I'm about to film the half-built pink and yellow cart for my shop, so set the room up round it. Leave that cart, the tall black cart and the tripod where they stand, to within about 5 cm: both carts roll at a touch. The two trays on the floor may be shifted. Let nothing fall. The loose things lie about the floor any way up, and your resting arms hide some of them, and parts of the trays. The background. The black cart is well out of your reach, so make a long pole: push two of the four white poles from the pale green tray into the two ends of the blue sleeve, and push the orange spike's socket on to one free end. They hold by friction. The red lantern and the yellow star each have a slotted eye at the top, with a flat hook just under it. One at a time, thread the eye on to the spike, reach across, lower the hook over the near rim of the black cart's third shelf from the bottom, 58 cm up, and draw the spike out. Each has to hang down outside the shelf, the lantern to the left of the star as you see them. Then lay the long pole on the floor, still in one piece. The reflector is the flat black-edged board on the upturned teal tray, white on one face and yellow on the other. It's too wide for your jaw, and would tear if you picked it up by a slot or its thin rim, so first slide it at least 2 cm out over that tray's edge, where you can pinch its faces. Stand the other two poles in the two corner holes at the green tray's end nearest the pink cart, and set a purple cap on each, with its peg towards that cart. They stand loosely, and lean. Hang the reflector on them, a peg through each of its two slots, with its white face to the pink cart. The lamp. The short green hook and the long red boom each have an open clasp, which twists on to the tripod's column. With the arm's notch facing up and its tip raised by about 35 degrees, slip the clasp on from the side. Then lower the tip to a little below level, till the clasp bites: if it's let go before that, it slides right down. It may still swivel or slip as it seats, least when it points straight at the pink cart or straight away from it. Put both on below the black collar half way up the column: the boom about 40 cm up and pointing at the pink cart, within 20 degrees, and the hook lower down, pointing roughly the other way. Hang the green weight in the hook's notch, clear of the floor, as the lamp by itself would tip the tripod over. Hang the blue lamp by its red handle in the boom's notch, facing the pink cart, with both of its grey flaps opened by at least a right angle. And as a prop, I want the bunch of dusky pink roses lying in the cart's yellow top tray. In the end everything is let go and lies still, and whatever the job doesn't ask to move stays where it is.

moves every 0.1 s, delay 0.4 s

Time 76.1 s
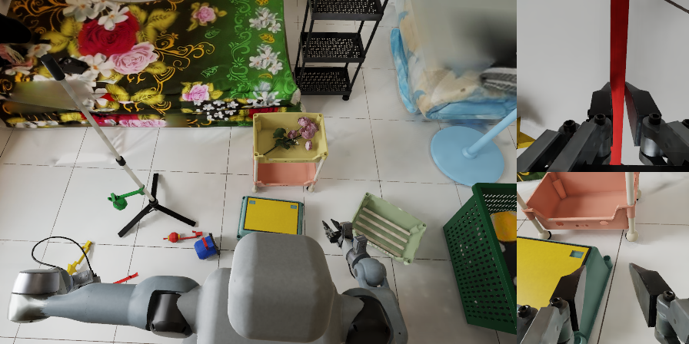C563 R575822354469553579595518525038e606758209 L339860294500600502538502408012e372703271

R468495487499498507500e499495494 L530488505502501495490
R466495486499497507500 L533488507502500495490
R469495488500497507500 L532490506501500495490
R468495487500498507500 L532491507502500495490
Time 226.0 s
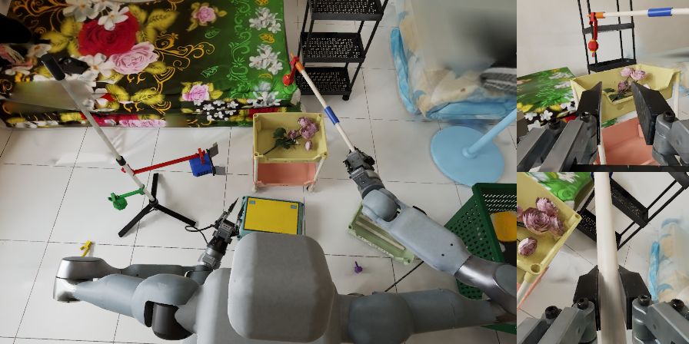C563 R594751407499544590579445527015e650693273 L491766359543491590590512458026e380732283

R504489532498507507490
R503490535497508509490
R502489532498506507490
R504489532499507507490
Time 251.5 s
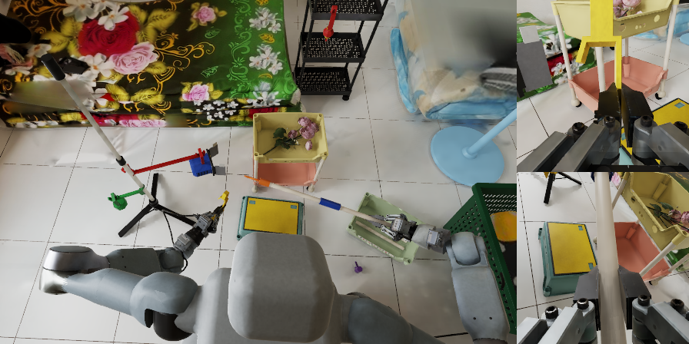C563 R603769342428550549533463587015e641711218 L476799370559515579579507440004e377720288

L513468508506496496497e502508498
L513467508507496496497e503511498
L512467509508495496497
L512468508508495495497
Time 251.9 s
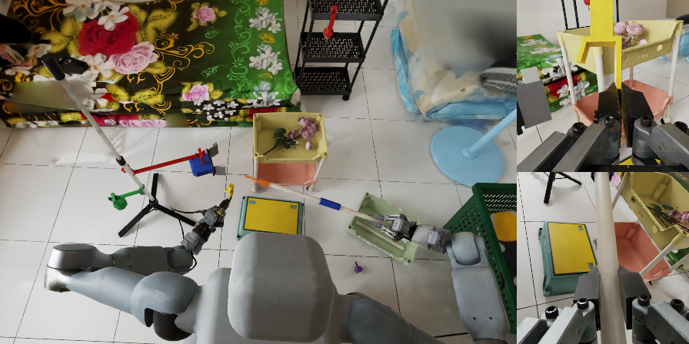C563 R603769342428550549533463587015e641711218 L482785374555504584583509445004e379724289

L510473507508495496497
L508479506507495497497
L506482505506495497497
L505485504506496498497
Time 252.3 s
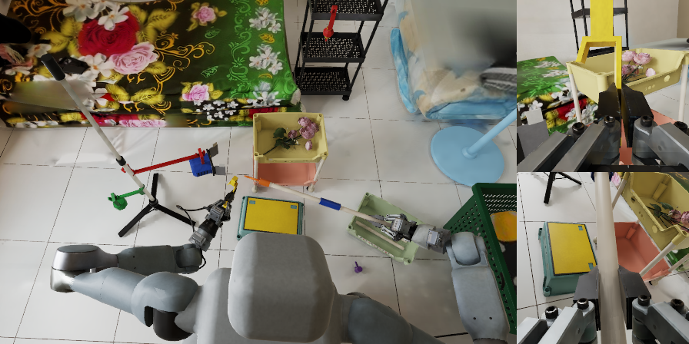C563 R603769342428550549533463587015e641711218 L486775376550493587587510451004e380727290

L504488504505497498497
L502493504503498499497
L500494504504496499497e506514497
L500492504507494499497e509520498
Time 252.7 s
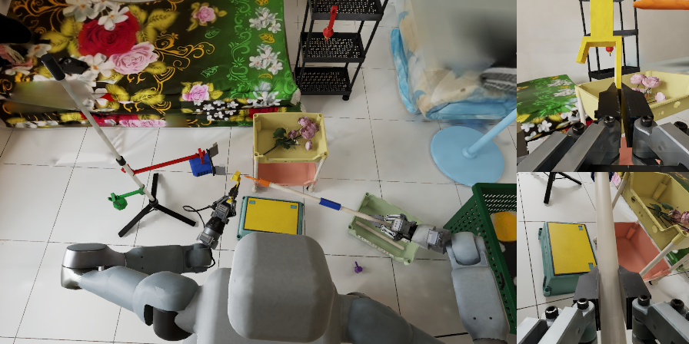C563 R603769342428550549533463587015e641711218 L489767378544484588590511458004e383733292

L501493504507493498497
L500494505507493499497
L500496503505495499497
L499499503502498500497
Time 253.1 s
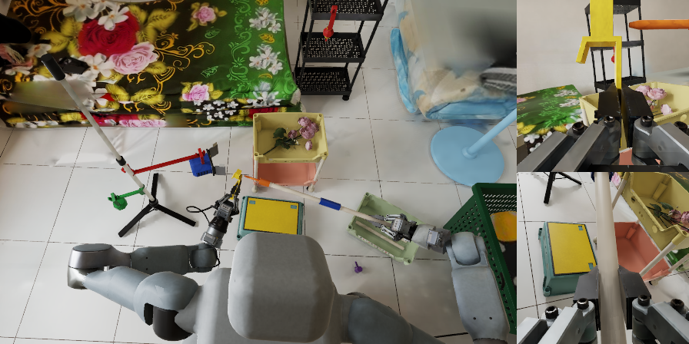C563 R603769342428550549533463587015e641711218 L490764379539477589592512463004e386738293

L498500502
L498499502
L499499502
L499499502
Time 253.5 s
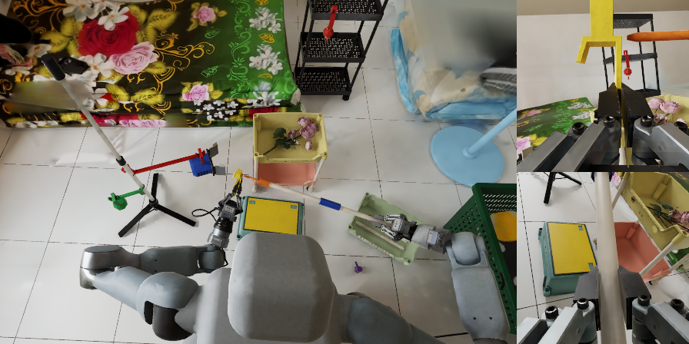C563 R603769342428550549533463587015e641711218 L490763379533471590594513469004e389743293

L499499502
L499499502
L499498502
L499498502
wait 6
L501503500500500499497
L502506500499500498497
L502506501
L502506501499500498497
L502507500500500497497e505511493
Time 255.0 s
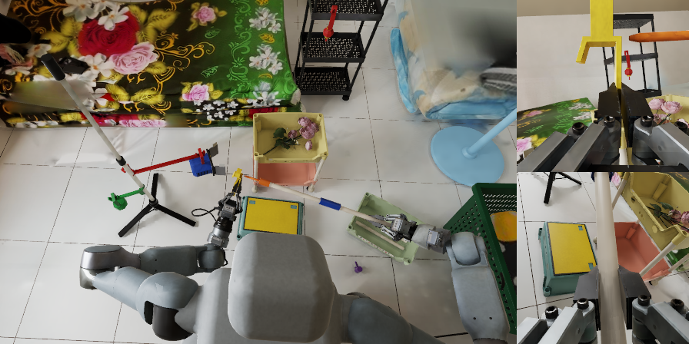C563 R603769342428550549533463587015e641711218 L490762380533470590594513470004e390744293

L501507500e504511492
L503505499
L506502498
L507501497
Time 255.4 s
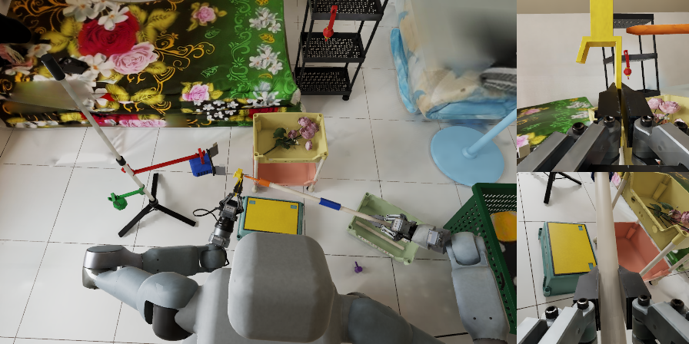C563 R603769342428550549533463587015e641711218 L491765380532470590595510469004e391746293

L506501497
L507501497
L507501497e504508493
L507502497e504509492
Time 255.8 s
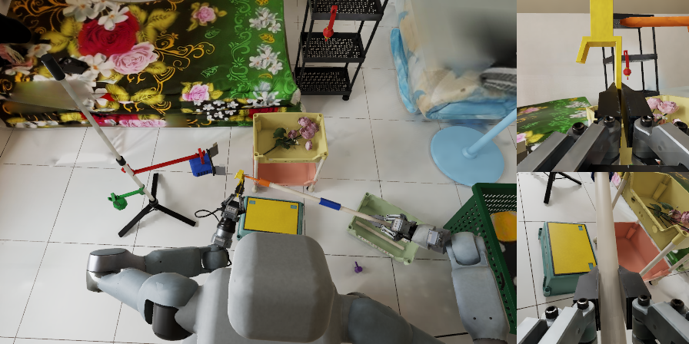C563 R603769342428550549533463587015e641711218 L493765380532470590595509469004e392749292

L506502497
L506501498
L507501498
L507501497
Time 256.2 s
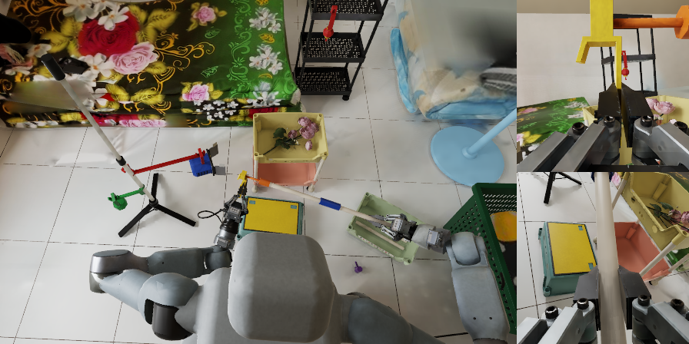C563 R603769342428550549533463587015e641711218 L495766379532470590595509469004e394751291

L507501497
L506502497
L507502497e504508494
L506502497e504508493
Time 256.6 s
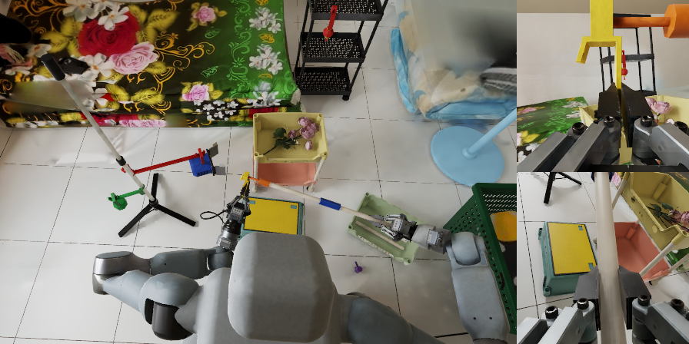C563 R603769342428550549533463587015e641711218 L498766378532470590595509469004e396753290

L506502497
L507503497
L506503498
L506504498
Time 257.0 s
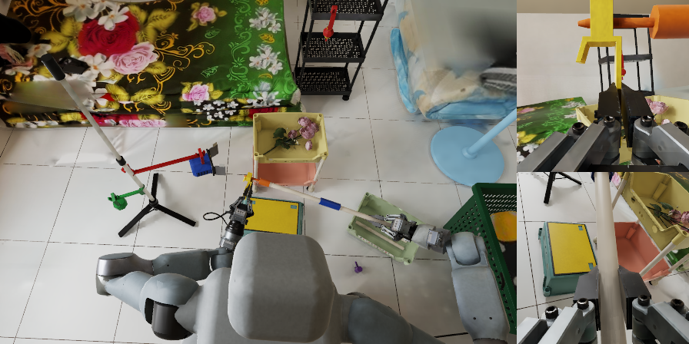C563 R603769342428550549533463587015e641711218 L501766377532470590595509469004e397755290

L506504497
L506504497
L503503498
L502503498e501503495
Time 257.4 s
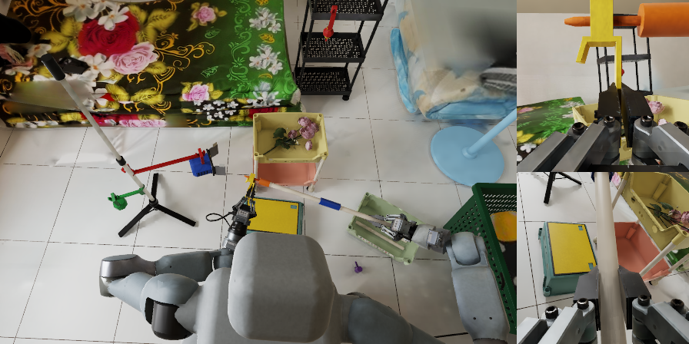C563 R603769342428550549533463587015e641711218 L503767377532470590595509469004e399757289

L501502498e500503495
hold
hold
hold
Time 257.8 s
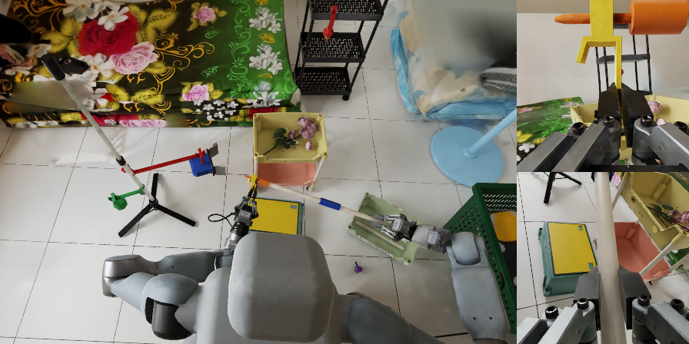C563 R603769342428550549533463587015e641711218 L504768376532470590595509469004e400759289

hold
L501500499499500500523
L500500500499500500523
L500500500500500500519
L500500500500500500505
hold
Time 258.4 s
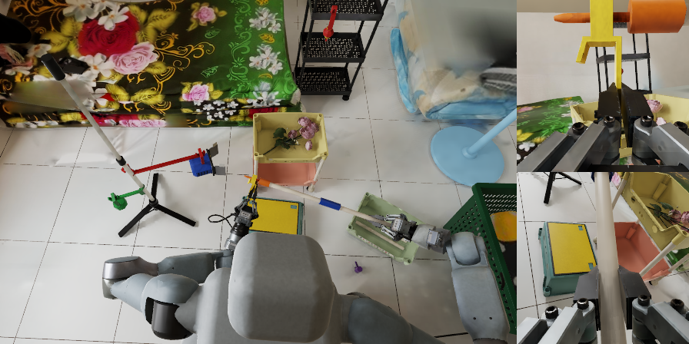C563 R603769342428550549533463587015e641711218 L504768376532470590595510470006e400759288

hold
hold
L495503487
L491505476
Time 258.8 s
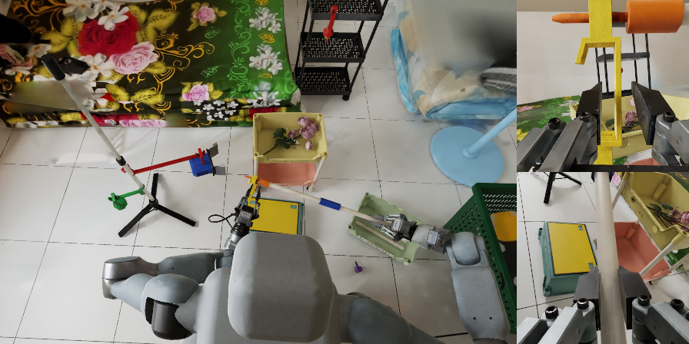C563 R603769342428550549533463587015e641711218 L504768376532470590595509469026e400759288

L490508473
L495505484
L496502488
L496499487e496500485
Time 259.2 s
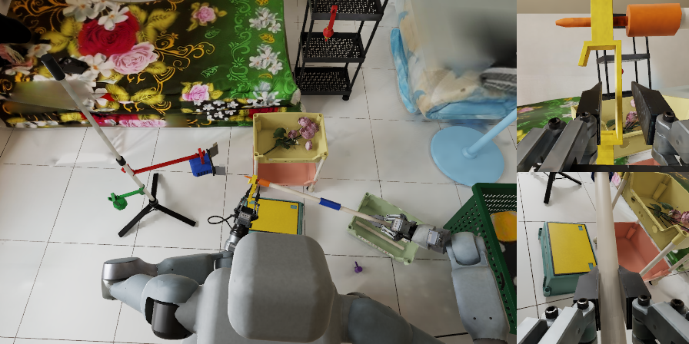C563 R603769342428550549533463587015e641711218 L502768372532470590595510470026e399758287

L496501486e496501483
L495500489
L496499491
L496499492
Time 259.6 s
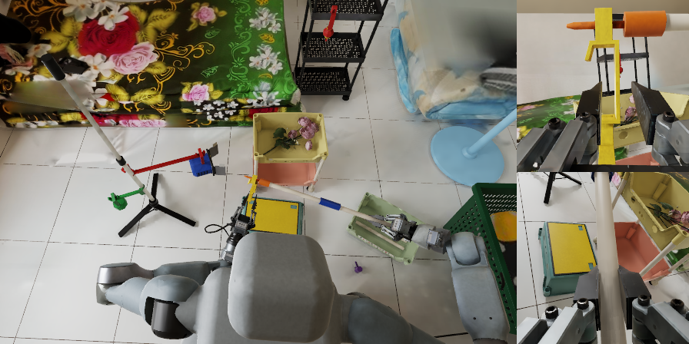C563 R603769342428550549533463587015e641711218 L500770365532470590595510469026e397758282

L497500492
L497500492e498500488
L498500492e498501487
L497500496
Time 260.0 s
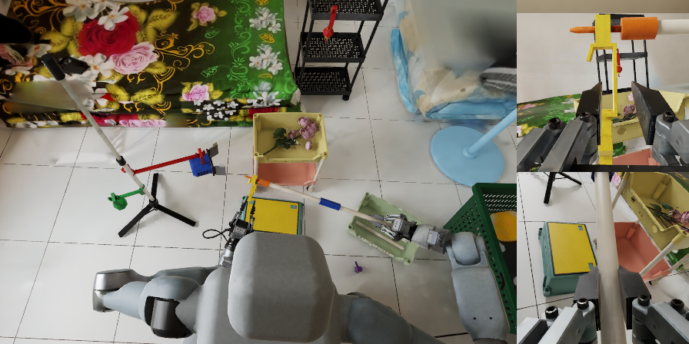C563 R603769342428550549533463587015e641711218 L499769362532470590595510469026e395757278

hold
hold
hold
hold
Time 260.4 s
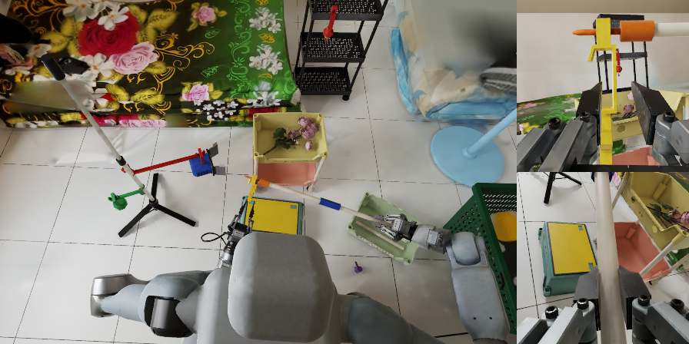C563 R603769342428550549533463587015e641711218 L498770360532471590595509470026e395757275

R500496505499502501490
R501492510499503501490
R502487517499505501490
R502485523499506502490
R503483529498507502490
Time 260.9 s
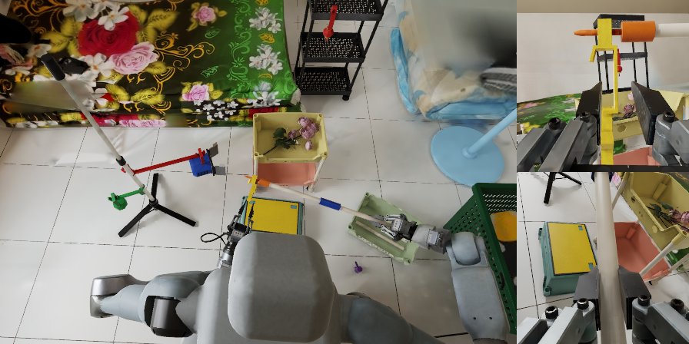C563 R604768343429550549535464587015e642711219 L498769360532471590595509470026e395757275

R504483533497509502490
R503488522499506502490
R502490522499505502490
R505489530498508503490
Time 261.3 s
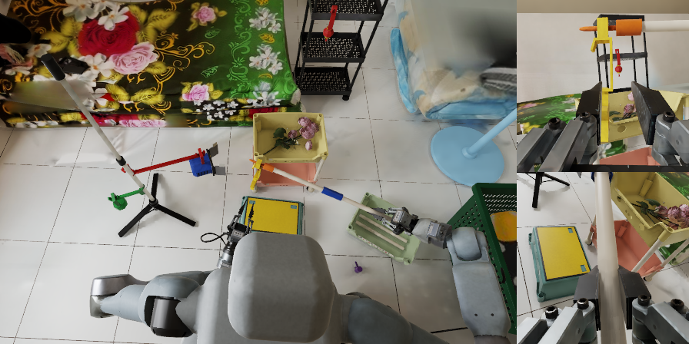C563 R605763352433550554544468584015e643710222 L498769360532470590595509469026e395757275

R503488528499507502490
R504489527498507502490
R505488532497509503490
R503489527498507502490
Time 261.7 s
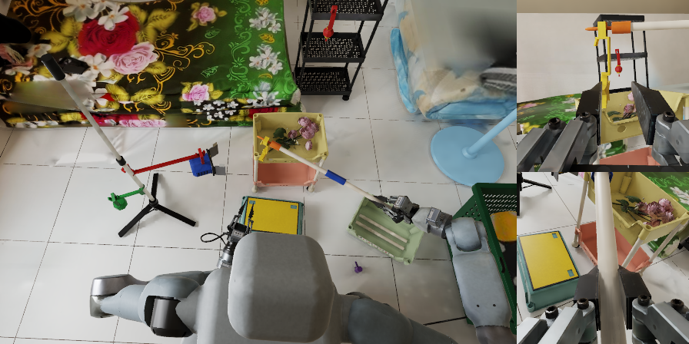C563 R606759361436549559553472580015e645709227 L498769360532470590595509469026e395757275

R503490526499507502490
R505489532498509503490
R504490527498507502490
R504491527498507502490
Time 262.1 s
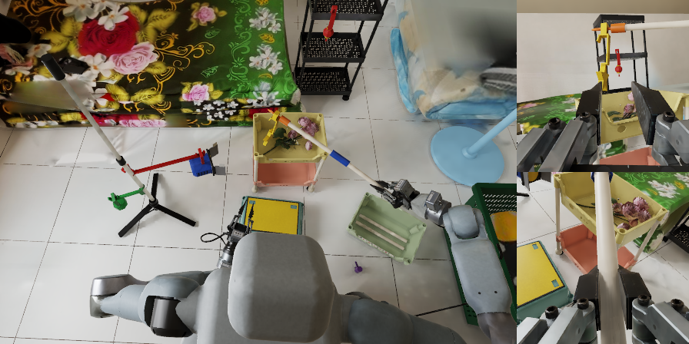C563 R608756371441549564562477575015e648707234 L498769360532470590595509469026e395757275

R505491532498510503490
R503492527499507502490
R503493526499507502490
R506493532498509503490
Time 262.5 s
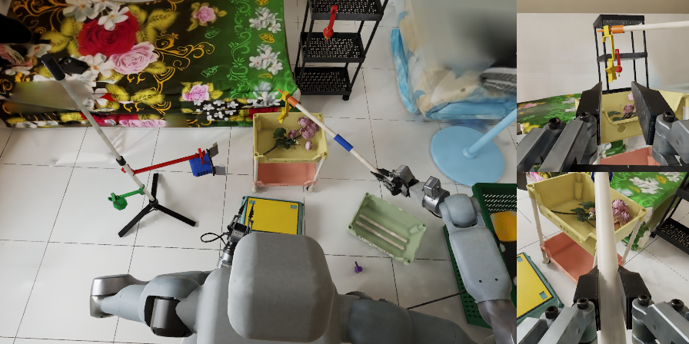C563 R610752382447549569572482568015e650704241 L498769360532470590595509469026e395757275

R503493526498506502490
R504494527498507502490
R507494533498510503490
R503495526499507502490
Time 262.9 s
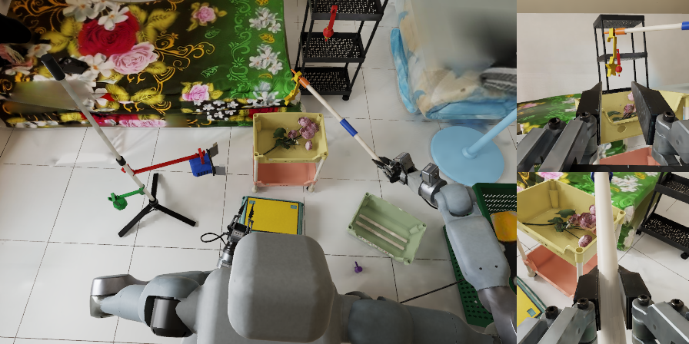C563 R611749394454549574580487558015e651701249 L498769360532470590595509469026e395757275

R504497525498507502490
R506497531497509503490
R503497526498507502490
R504497526499507502490
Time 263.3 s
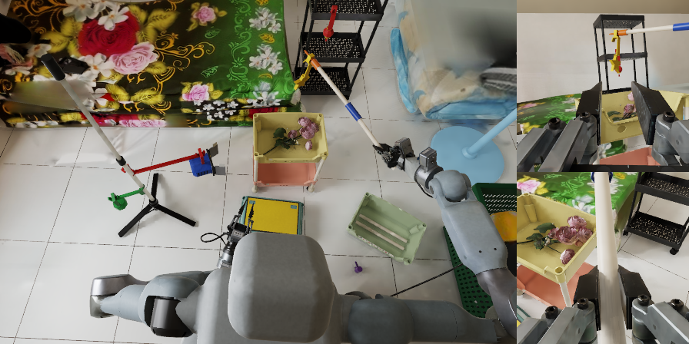C563 R612746405460548578586491550015e652697258 L498769360532470590595509469026e395757275

R506498532498509503490
R503497526498507502490
R504497526498507502490
R507498532498510503490
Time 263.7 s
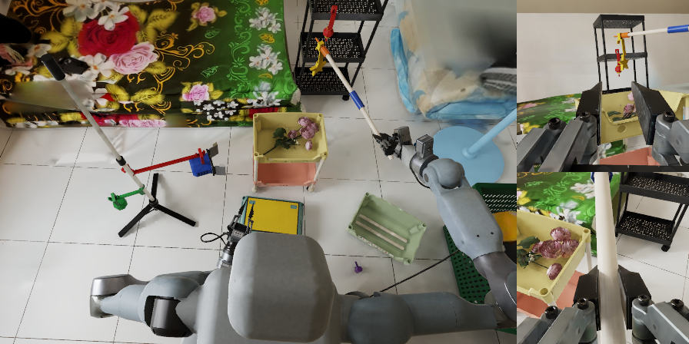C563 R615745415467549580592497539015e651693267 L498769360532470590595509469026e395757275

R504497527499507502490e495499524
R504497526499507502490e494500523
R507497532498510504490
R502496527499507503490
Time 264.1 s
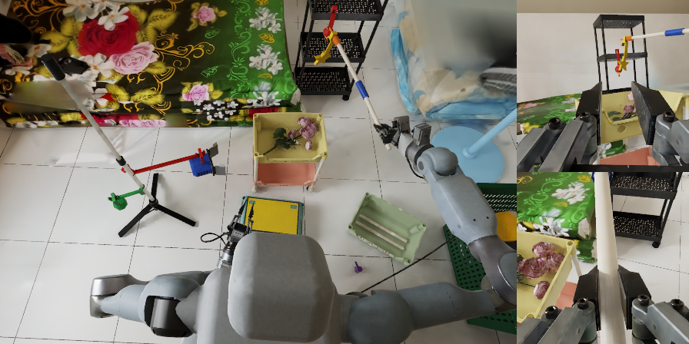C563 R616744427475550583596503528015e649690277 L498769360532470590595509469026e395757275

R503495523499506502490
R506495522499507502490
R502493523499506502490
R501496513500503501490
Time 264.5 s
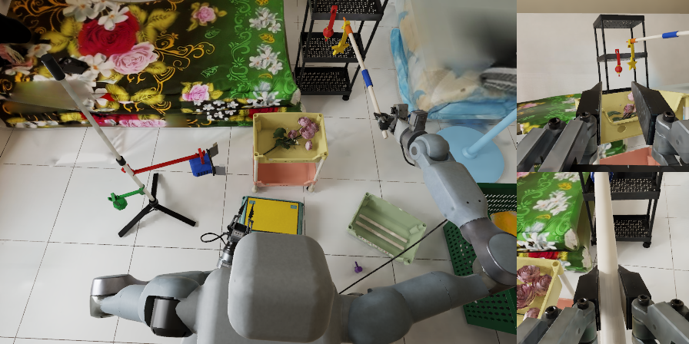C563 R617742437481551584598507518015e646689287 L498769360532470590595509469026e395757275

R502497511500503500490
R502497511499503501490
R500496512500502501490
R501496510500502501490
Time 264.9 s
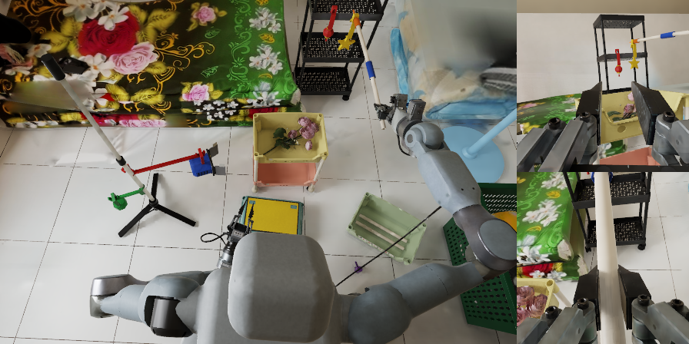C563 R618741445486552584599511510015e643688294 L498769360532470590595509469026e395757275

R502499508
R500498508500502500490
R500498508500503501490
R499497508e494492508
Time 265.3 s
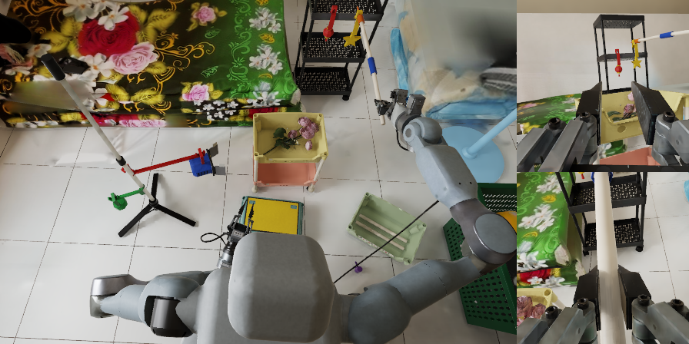C563 R619740449489552585599512506015e641687297 L498769360532470590595509469026e395757275

R499497506e495491506
R501497503
R500497502
R498497501
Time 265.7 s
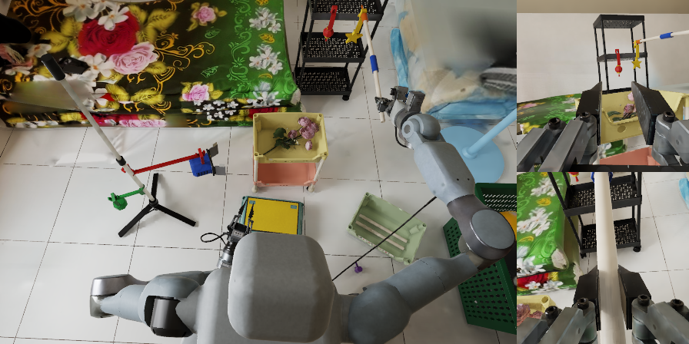C563 R619740451490552585599514503015e640687299 L498769360532470590595509469026e395757275

R497497501
R498497501
R498498501
R498498501
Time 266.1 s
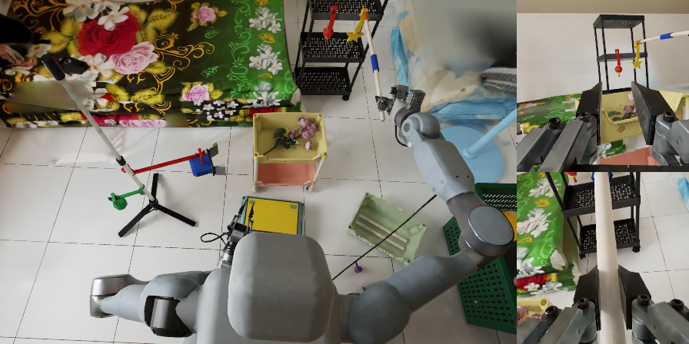C563 R620740451491553585599513502015e640685300 L498769360532470590595509469026e395757275

R498498501
R498498501
R498498501
R498498501
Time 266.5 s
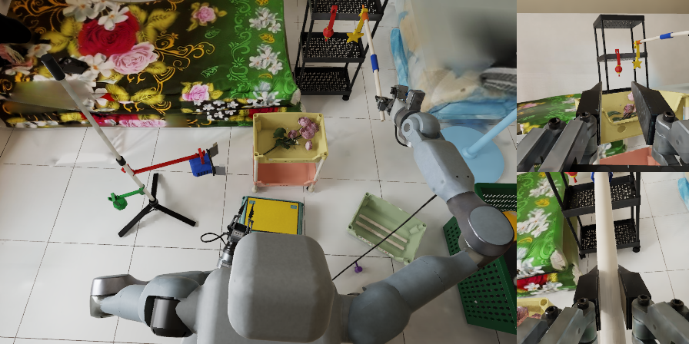C563 R620740451491553585599513502015e640685300 L498769360532470590595509469026e395757275

R499498501
hold
hold
hold
hold
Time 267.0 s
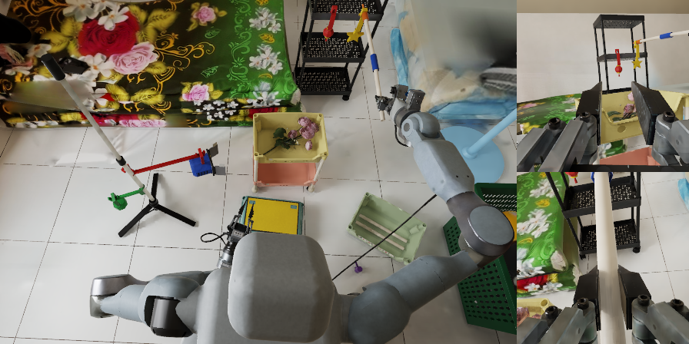C563 R620739452491552585599513503015e639685300 L498769360532470590595509469026e395757275

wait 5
R500503508
R501505515
R502507519
R505507519
R504505518
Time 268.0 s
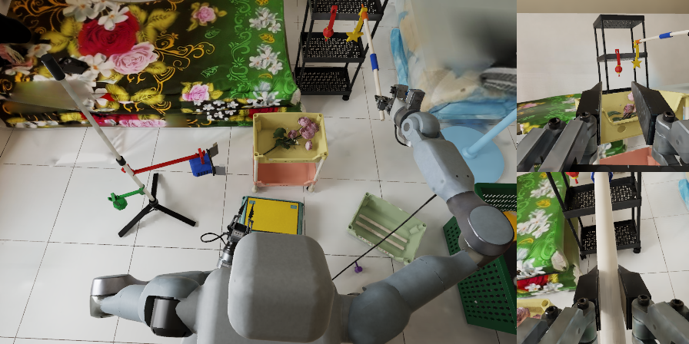C563 R620739453491552585599513503015e638685302 L498769360532470590595509469026e395757275

R503504516
R502502515
R502502515
R502506513
